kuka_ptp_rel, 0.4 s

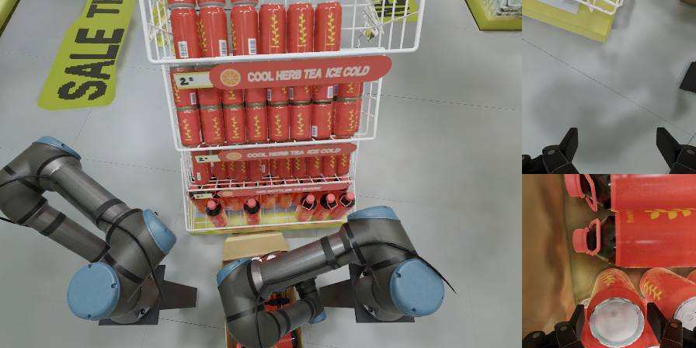R joints 17 -203 -104 36 89 -79, 55 -83 102, 0 0 -100, -10 99 0, 74. L joints -36 -183 -130 42 92 122, 253 495 273, -3 -1 -100, -93 -37 3, 88. Camera -28 -9 1564, 42 -1 -91, -1 -100 0

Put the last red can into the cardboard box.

R: PTP_REL {A1 0.04, A2 2.32, A3 -3.61, A4 1.20, A5 0.00, A6 0.05}
R: GRIP(73.4)
L: GRIP(87.5)
